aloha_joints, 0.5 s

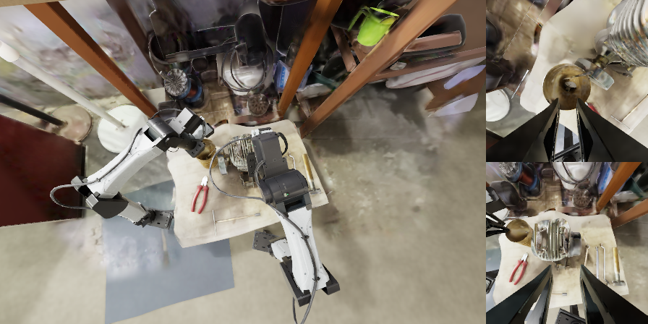R joints 30 89 112 -80 5 7, 309 -146 340, 51 21 -83, 37 -93 0, 39. L joints -31 106 106 -76 0 1, 340 102 210, 22 -14 -97, -54 -84 0, 27. Camera 136 -127 877, 25 5 -97, 20 -98 0
[-0.545, 1.849, 1.857, -1.319, 0.003, 0.023, 0.28, 0.530, 1.557, 1.963, -1.398, 0.080, 0.126, 0.40]

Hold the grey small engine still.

[-0.545, 1.858, 1.883, -1.315, -0.001, 0.016, 0.28, 0.530, 1.557, 1.963, -1.398, 0.080, 0.126, 0.41]
